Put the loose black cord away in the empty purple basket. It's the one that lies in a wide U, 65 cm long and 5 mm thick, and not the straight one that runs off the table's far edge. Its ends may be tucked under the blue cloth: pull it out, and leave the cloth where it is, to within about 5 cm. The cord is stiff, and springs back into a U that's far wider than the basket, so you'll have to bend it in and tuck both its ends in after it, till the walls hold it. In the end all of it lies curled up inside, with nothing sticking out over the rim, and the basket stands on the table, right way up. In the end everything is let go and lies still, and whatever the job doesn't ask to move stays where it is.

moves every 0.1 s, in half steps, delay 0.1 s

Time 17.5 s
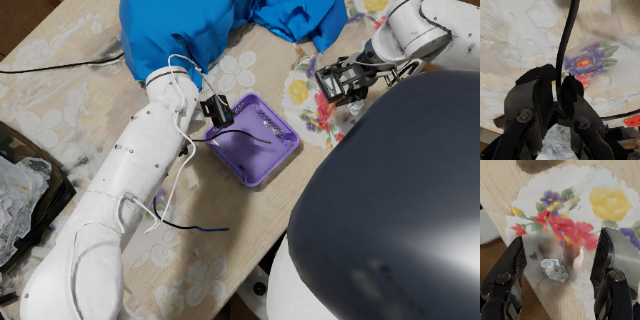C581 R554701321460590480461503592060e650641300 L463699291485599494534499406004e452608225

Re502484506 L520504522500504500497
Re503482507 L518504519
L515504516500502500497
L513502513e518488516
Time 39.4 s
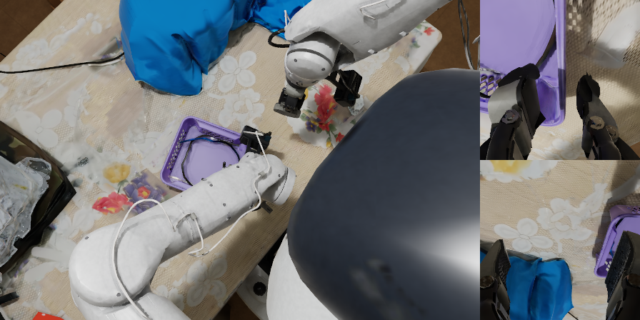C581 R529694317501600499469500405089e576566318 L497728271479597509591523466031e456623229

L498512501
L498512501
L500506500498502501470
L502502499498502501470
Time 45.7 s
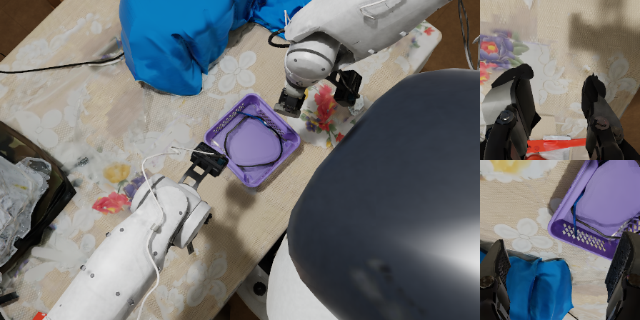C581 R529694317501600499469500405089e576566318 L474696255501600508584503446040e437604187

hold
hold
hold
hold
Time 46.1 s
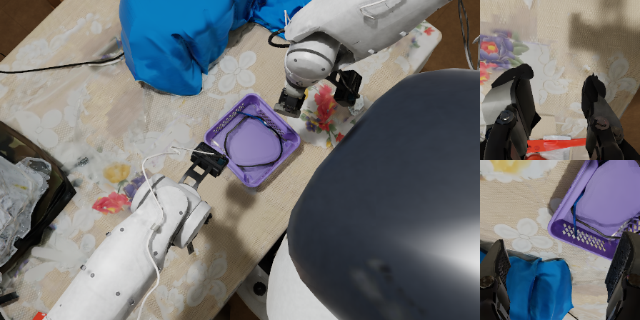C581 R529694317501600499469500405089e576566318 L474696255501600508584503446040e437604187

hold
hold
hold
hold
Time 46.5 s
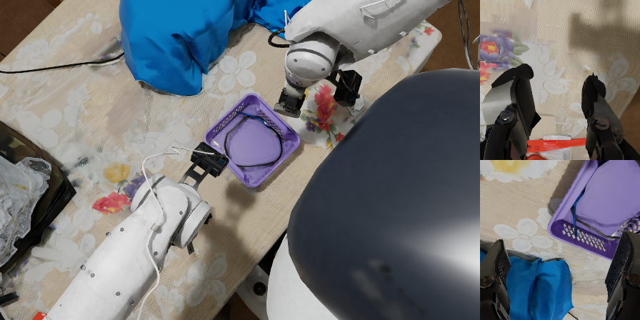C581 R529694317501600499469500405089e576566318 L474696255501600508584503446040e437604187

hold
hold
hold
hold
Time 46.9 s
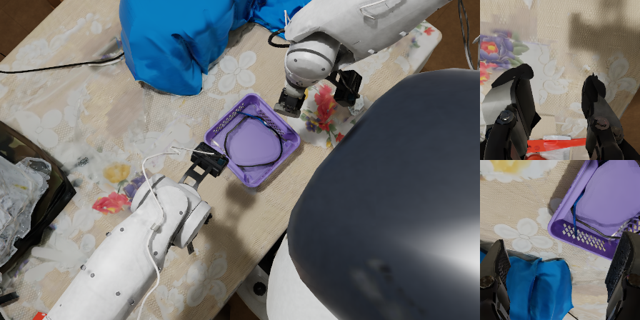C581 R529694317501600499469500405089e576566318 L474696255501600508584503446040e437604187

done
